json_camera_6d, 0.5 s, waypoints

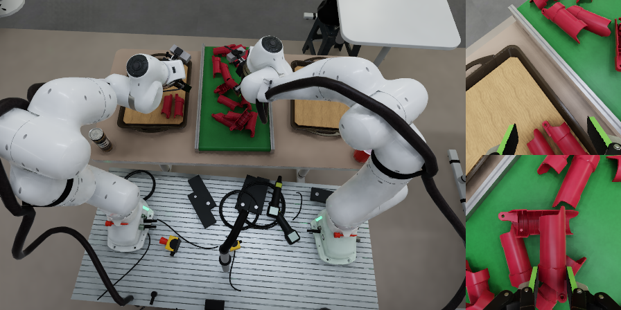R 38 -271 1230, -24 23 94, 74 -58 34, 39. L -222 -296 1190, 16 -7 98, 84 53 -10, 88. Camera 1085, 1 -42 -91
{"right": {"position": [0.038, -0.271, 1.230], "rotation": [-0.625, -0.780, 0.033, 0.742, -0.580, 0.337], "gripper": 0.039}, "left": {"position": [-0.222, -0.296, 1.190], "rotation": [0.512, -0.847, -0.142, 0.844, 0.527, -0.103], "gripper": 0.088}}

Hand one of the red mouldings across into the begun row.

{"right": {"position": [0.031, -0.282, 1.181], "rotation": [-0.605, -0.795, -0.026, 0.764, -0.590, 0.260], "gripper": 0.000}, "left": {"position": [-0.222, -0.296, 1.190], "rotation": [0.512, -0.847, -0.142, 0.844, 0.527, -0.103], "gripper": 0.088}}
